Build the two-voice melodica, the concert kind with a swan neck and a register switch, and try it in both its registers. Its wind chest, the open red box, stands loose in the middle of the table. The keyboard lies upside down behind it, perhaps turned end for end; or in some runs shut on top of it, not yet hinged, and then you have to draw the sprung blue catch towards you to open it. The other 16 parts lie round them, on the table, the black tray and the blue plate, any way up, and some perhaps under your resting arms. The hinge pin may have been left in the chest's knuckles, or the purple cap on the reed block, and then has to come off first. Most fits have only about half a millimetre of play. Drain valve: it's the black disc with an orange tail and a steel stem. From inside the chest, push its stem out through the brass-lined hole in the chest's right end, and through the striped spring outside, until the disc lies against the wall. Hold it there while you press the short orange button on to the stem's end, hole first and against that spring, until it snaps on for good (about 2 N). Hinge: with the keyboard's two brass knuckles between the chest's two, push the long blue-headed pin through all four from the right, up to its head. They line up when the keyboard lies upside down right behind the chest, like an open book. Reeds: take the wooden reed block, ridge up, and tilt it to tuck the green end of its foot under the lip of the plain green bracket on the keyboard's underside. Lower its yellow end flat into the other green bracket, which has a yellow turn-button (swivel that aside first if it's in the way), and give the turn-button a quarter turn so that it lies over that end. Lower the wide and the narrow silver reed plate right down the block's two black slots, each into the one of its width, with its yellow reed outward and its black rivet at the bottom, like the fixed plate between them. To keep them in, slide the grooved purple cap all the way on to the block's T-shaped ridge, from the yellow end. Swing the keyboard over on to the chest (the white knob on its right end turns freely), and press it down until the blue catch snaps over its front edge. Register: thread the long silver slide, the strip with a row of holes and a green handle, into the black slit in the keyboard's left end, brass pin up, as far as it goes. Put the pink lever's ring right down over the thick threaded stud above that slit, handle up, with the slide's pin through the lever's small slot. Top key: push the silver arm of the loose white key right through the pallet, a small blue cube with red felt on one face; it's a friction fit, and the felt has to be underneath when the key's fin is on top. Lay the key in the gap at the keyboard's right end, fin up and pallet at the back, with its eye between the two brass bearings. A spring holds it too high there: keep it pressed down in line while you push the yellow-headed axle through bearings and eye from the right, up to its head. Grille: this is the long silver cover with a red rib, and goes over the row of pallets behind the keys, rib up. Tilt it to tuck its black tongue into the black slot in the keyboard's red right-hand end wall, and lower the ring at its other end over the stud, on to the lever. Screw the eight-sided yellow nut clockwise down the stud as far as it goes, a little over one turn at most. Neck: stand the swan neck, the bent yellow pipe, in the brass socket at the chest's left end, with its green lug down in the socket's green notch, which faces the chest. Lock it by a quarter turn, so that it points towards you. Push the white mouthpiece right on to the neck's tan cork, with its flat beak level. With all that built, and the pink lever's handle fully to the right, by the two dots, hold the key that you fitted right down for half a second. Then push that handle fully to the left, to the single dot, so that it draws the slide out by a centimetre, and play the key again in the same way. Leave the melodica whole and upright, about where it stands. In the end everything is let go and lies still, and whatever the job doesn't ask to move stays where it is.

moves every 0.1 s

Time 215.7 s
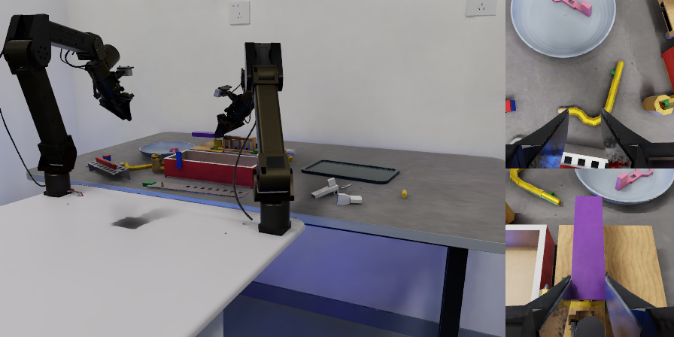C515 R471567605439573531544500590028 L400555605529589536579499439028

R496497500501499503490 L506493500503502498500
R496496501501499503490 L506493500503502498500
R496494502501499503490 L506493500503502498500
R496494502502499503490 L506493500503502498500
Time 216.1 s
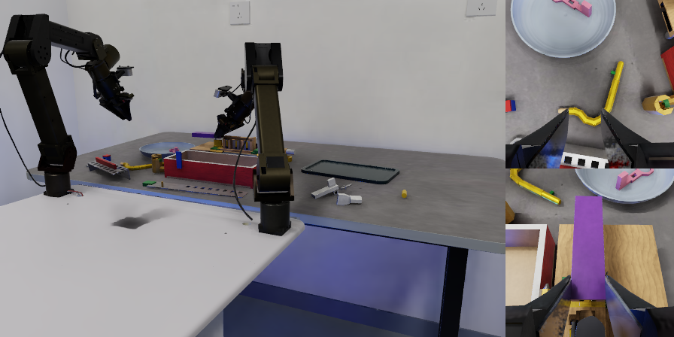C515 R471567605439573530544500590028 L400555605529588537579499439028

R496496501501499503490 L506493501503502498500
R496495502501499503490 L505493501503502498500
R496494502501499503490 L505494501502502498500
R496496501501499503490 L506494500502502498500
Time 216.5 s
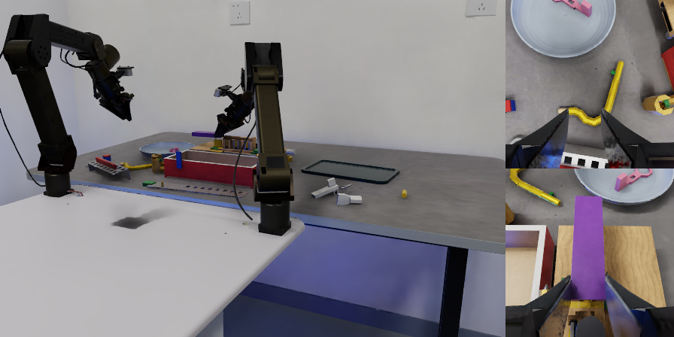C515 R471567605439573531544499590028 L400555605529589536579499439028

R496498500500499503490 L506493500503502498500
R496497501501499503490 L506492500503502498500
R496496501501499503490 L506493500503502498500
R496496501501499503490 L506493500503502498500
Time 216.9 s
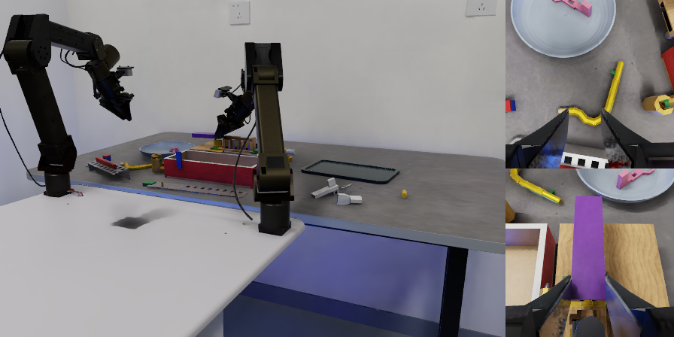C515 R471567605439573530544500590028 L400555605529588537579499439028

R496495502501499503490 L506493500503502498500
R496495502501499503490 L505493501503502498500
R496496501501499503490 L505494501502502498500
R496497500500499503490 L505495500502502498500
R496497501501499503490 L505495500502502498500
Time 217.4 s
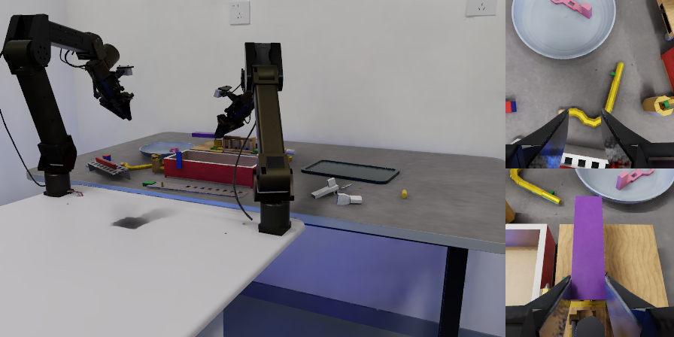C515 R471567605439573530544500590028 L401554605529588537579499439028

R496496501501499503490 L505495500502502498500
R496496501501499503490 L505496500
R496495502501499503490 L505496500
R496495502501499503490 L504496500
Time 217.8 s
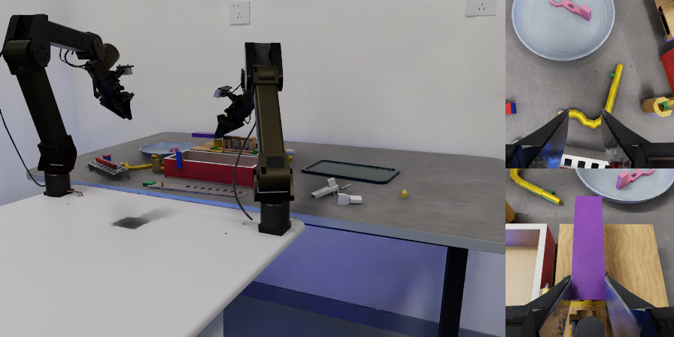C515 R471567605439573531544500590028 L401554605530587538579499439028

R496496501501499503490 L503497500
R496497500500499503490 L502498500
R496496501501499503490 L501498500
R496496501501499503490 L501498500
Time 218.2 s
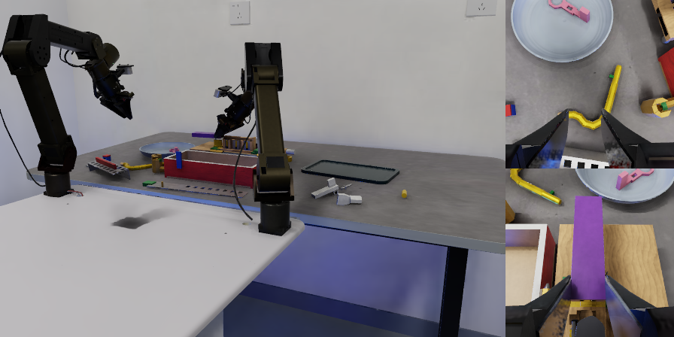C515 R471567605439573530544500590028 L401553605531587538579499438028

R496497501501499503490 L502498500
R496495502501499503490 L502498500
R496495502501499503490 L501498500
R496496502501499503490 L501498500
